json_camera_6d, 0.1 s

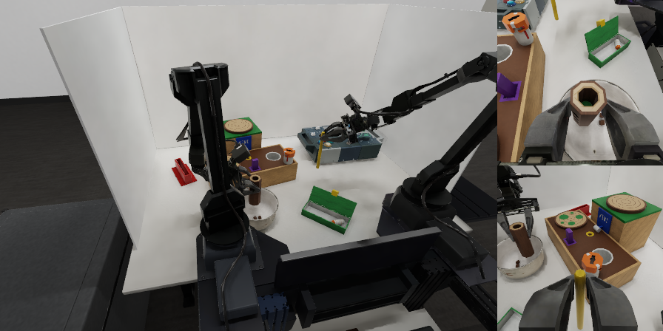R 268 -104 872, -89 28 37, 14 -59 79, 11. L 16 68 820, 79 35 51, 24 59 -77, 39. Camera 664, 0 -81 -59
{"right": {"position": [0.268, -0.104, 0.872], "rotation": [-0.438, -0.757, -0.485, 0.141, -0.591, 0.794], "gripper": 0.011}, "left": {"position": [0.016, 0.068, 0.820], "rotation": [0.566, -0.731, -0.381, 0.237, 0.587, -0.774], "gripper": 0.039}}

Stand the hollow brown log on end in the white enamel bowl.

{"right": {"position": [0.268, -0.105, 0.872], "rotation": [-0.438, -0.757, -0.486, 0.141, -0.591, 0.794], "gripper": 0.000}, "left": {"position": [0.018, 0.081, 0.830], "rotation": [0.559, -0.739, -0.377, 0.239, 0.579, -0.780], "gripper": 0.000}}
